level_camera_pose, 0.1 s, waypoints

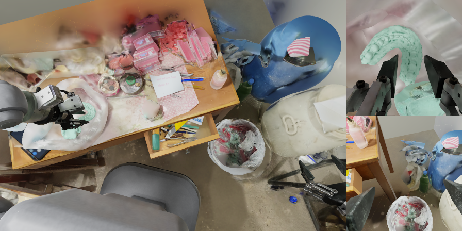R 380 603 11, -14 60 79, 99 1 17, 88. L -305 748 154, 23 97 11, 44 0 -90, 34. Camera 769, 0 98 21, 100 0 0
R595651253486560579599501517088 L424687288523597511544500410034

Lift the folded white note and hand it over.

L426671290523597511544500410034
